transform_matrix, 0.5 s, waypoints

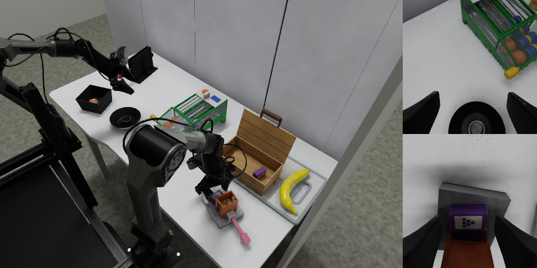R 249 -294 56, -1 -11 -99, 99 -10 0, 59. L 293 212 191, 52 -38 -77, -59 -81 0, 80. Camera -122 -603 836, 48 49 -73, 72 -70 0
right matrix: 0.102 0.995 -0.007 0.249 0.989 -0.102 -0.110 -0.294 -0.111 0.004 -0.994 0.056; gripper: 0.059
left matrix: 0.623 -0.587 0.517 0.293 -0.448 -0.809 -0.380 0.212 0.641 0.005 -0.767 0.191; gripper: 0.080

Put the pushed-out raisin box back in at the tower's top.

right matrix: 0.099 0.995 -0.014 0.247 0.987 -0.100 -0.124 -0.297 -0.125 -0.002 -0.992 0.045; gripper: 0.058
left matrix: 0.624 -0.587 0.516 0.293 -0.448 -0.809 -0.380 0.212 0.640 0.006 -0.768 0.190
